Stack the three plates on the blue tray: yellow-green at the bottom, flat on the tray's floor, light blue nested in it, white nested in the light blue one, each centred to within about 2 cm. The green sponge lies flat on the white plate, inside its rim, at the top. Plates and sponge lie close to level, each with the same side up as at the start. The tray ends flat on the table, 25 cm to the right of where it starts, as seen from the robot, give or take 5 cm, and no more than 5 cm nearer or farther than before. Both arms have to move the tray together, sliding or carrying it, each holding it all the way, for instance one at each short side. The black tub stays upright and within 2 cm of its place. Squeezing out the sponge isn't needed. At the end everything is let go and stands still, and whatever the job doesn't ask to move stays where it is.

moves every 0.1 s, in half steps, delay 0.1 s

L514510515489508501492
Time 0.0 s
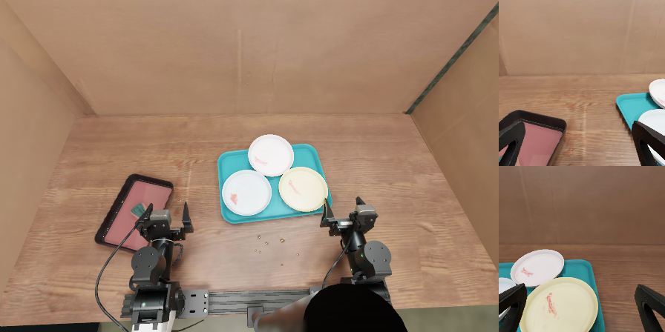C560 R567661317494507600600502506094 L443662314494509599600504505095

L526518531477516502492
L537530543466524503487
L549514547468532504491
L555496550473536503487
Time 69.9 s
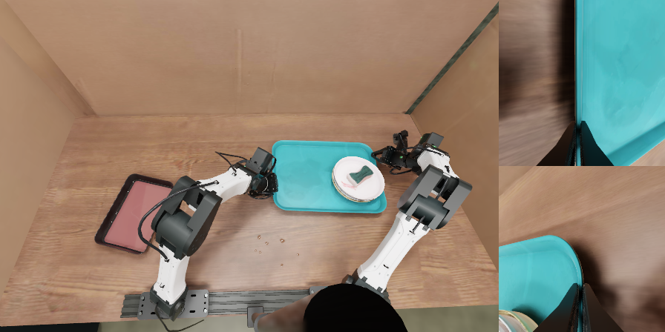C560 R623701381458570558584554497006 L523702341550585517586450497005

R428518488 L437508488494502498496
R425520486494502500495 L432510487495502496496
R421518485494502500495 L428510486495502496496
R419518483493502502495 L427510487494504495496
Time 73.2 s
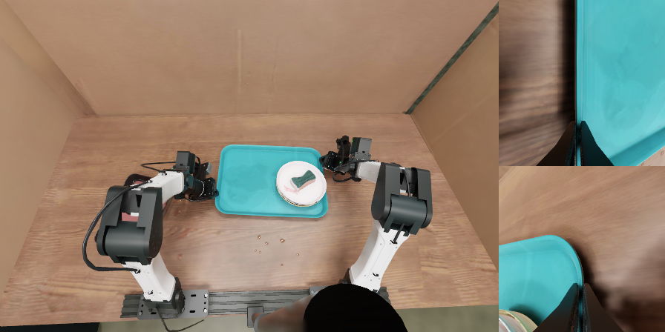C560 R572706376459571557585552495006 L472706339549585518587451498005

R498508499 L512502486494504492495
R498508499 L510502488495502493496
R498508499 L509500489497502495496
R498508499 L509500489497502495496
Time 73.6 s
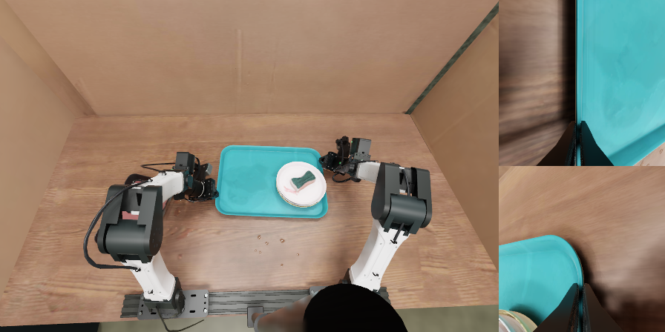C560 R572706377459571558585552496006 L472706338550585517586449498005

R500506497 L509500492
R500506497 L509500492
R500506497 L508500494
R503498497 L512492492
R507492498 L516484493
R518484497 L528476495
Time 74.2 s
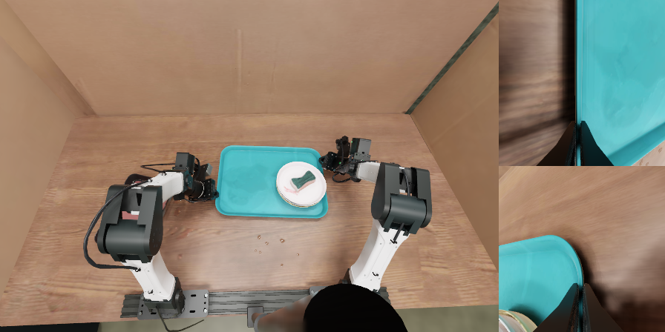C560 R572706377459571558585552497006 L472706338551585517586449498005

R530478499 L539470497
R548474502 L556468503
R561472505 L569466506
R572474509 L576470510
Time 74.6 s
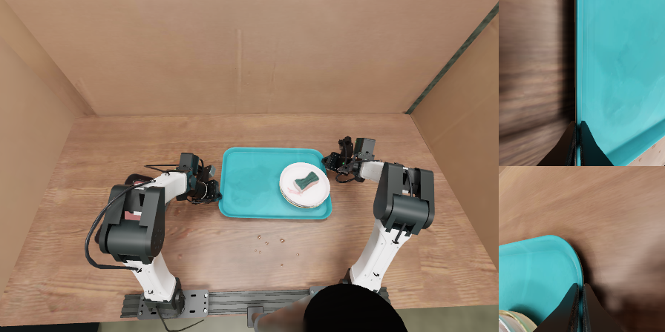C560 R576706375459572556586552496006 L476706336552585513585448500005

R576474513 L582472515507500501496
R579476515 L585472518509500502496
R582474518505502504494 L587474522510498501496
R585474518505502504494 L590474524511498502496
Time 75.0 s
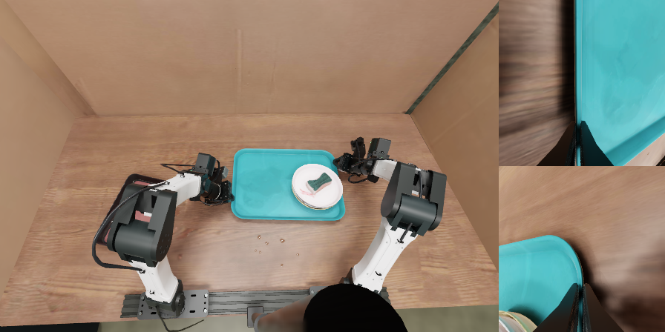C560 R587706374459573555586552496006 L488705334552585511585447500005

R588474518505502504494 L591476529511498502496
R589474516506504502494 L592478531511500502496
R589474516507504504494 L592478531514500502496
R589474516507504504494 L590478530514500502496
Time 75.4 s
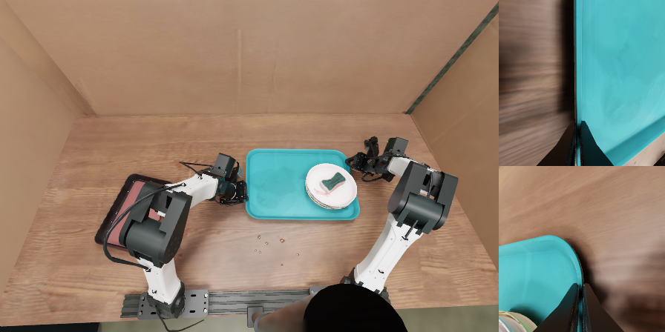C560 R600706375458573554585552496006 L501705334552585510585447501005

R590474514506502502494 L591478529514498502496
R592474513506502502494 L593478530514498502496
R593474511506504502494 L593478530514500502496
R593474511507504504494 L593478533516500503496
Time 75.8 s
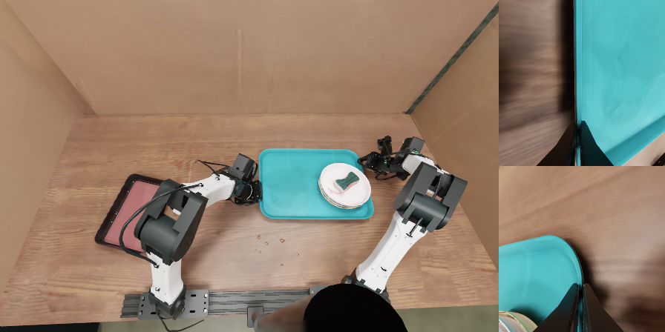C560 R613706375458573554585552496006 L514705334552585509585447501005

R592474510507504504494 L593478530516498503496
R587476509506504502494 L589478529516498503496
R581476507506504502494 L583478529516498503496
R566478506507504501494 L567480529517498502496
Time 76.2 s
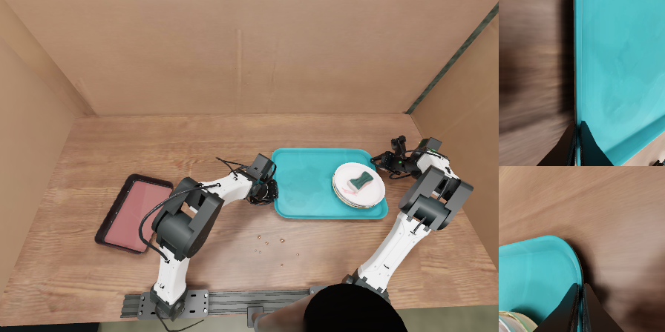C560 R626706376458573554585553496006 L527705334552585509585448501005

R554482504507504501494 L555484529517498502496
R537488506506502502494 L539490528516498503496
R530496505 L532496527516498503496
R523502501 L523502525516496503496
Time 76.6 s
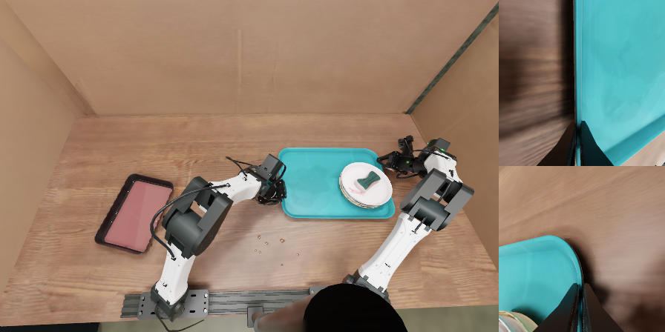C560 R631706377457572555585553497006 L533706335552585509585448500005

R518510497 L519504524514496502496
R517510496 L516502524514496502496
R514508493 L513498522513496503496
R514508493 L511498520513496503496
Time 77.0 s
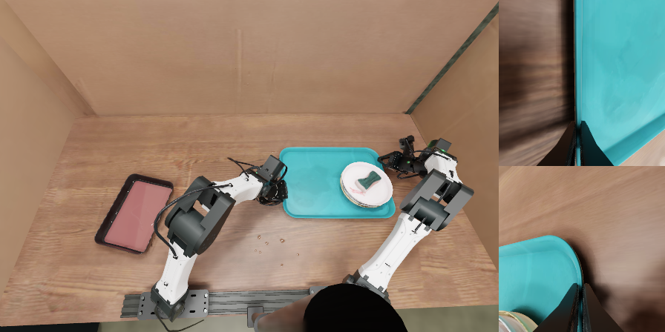C560 R632707378457570557585553498006 L534707335552585510585447500005

R514508493 L513496522513496503496
R514504493497504503518 L513494522513496503519
R514502493497504503518 L513490522513496503519
R514500493499504502513 L510490522513496503514
R515496495 L494494534513490506500
R526480482 L480474536515490507500
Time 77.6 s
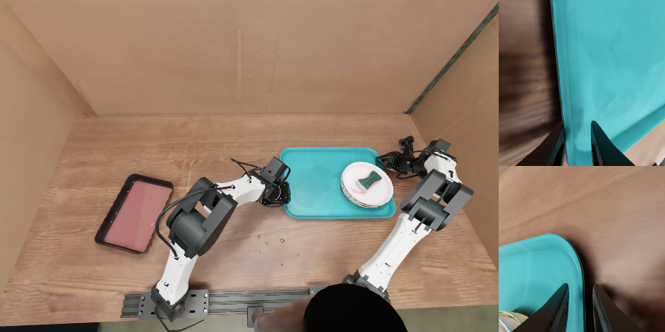C560 R632707377456570556584554498022 L536707333555583508584446497023

R535464469 L468456531515490507500
R540438469508508499517 L464430532522484508516
R542414476518512494517 L467404538533480505516
R542394476519514493521 L469394542534478506521
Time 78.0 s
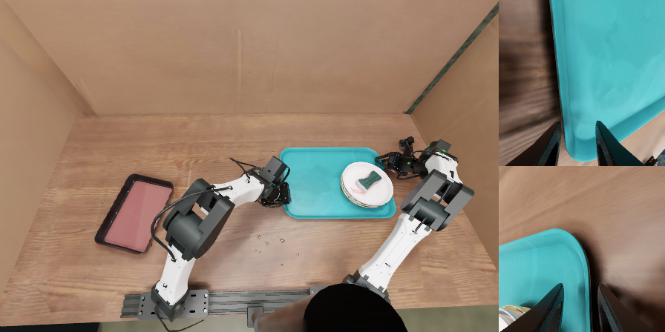C560 R631706376455569556583556497035 L536702331555583507583445497035

R537376482518514494513 L468402544531476510514
R529368491517510496540 L470414541524476512540
R522370493514506496540 L476412543522478511540
R521400491510506498524 L483424554523478510524
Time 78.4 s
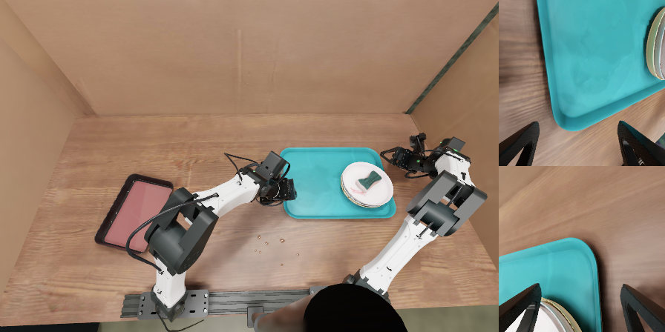C560 R633695374458568561583555496079 L534691330555583512584445496079

R527418497512506495506 L486436556526480507505
R527428497512506495500 L484454552525480508500
R527430497511504494500 L481466547522480508500
R527430497511504494500 L481466547522480508500
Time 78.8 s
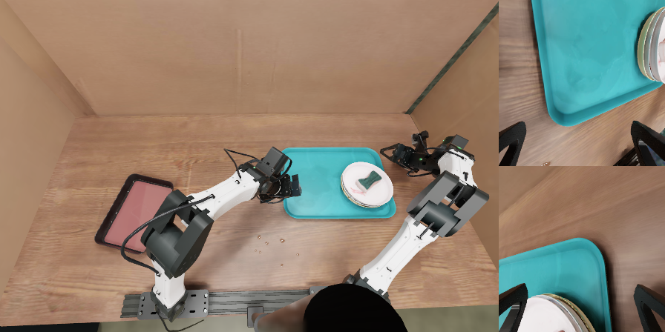C560 R633693374457567560582556495093 L534686331555583513583445496094

R528430498514504493500 L480466548522482508500
R524440497512504492500 L482468545520482507500
R518458497510502495500 L483478538518486507500
R508482499 L482492530512488508500
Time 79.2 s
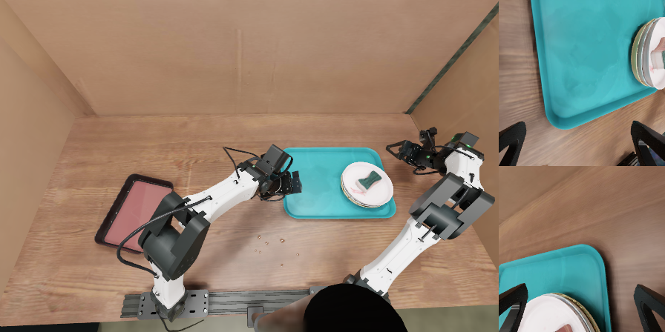C560 R637683373461565565584554496093 L534681334554582520584445496094

L486502522508492507500
R496512499 L491504513506494505500
R498512499 L495502509
R498512499 L497504503
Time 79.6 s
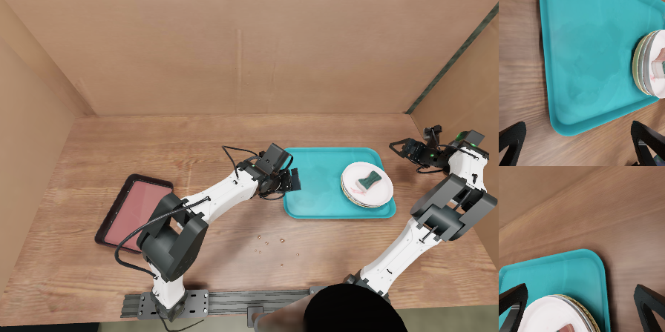C560 R637682374461565566584554497093 L532681337551582525585448497094

R498512499
R498512499
R498510499 L500502497
R498510499 L500504497
R498510499 L500504497
R498510499
R498510499 L500504497
R498510499 L500504497
R498510499 L500504497
R498510499 L498504499
R498510499
R498508499 L498504499
R498510499
R498508499
R498508499
R498508499
R498508499
R498506499
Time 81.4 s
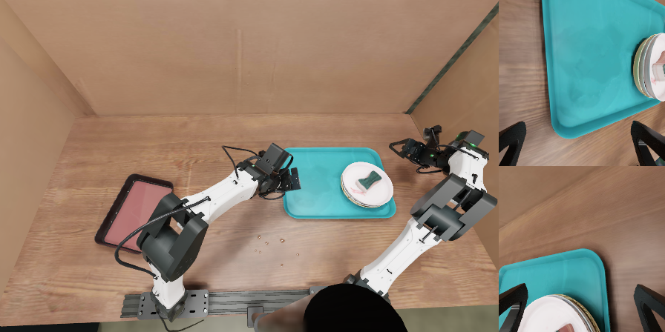C560 R637683373461565565584554497093 L532681337551582526586448497094

R498504499
hold
hold
hold
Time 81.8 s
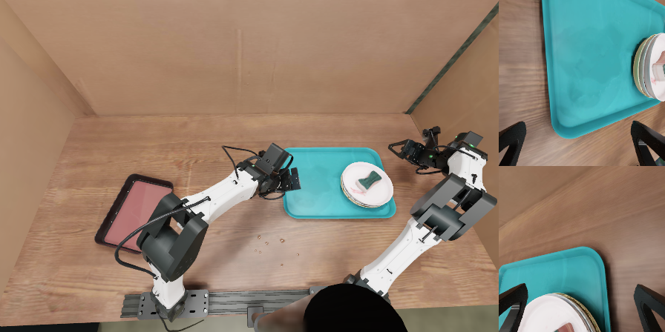C560 R636684373460565565584554497093 L532681337551582526586448497094

done
